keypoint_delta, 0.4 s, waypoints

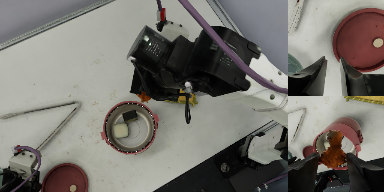R 10 504 157, -29 91 31, 94 33 -10, 46. L -311 699 -74, 13 90 41, 96 -1 -27, 22. Camera 775, 1 96 27, 100 -1 0

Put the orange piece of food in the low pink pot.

R477521455510513471500502483 L500500500496500501504500499
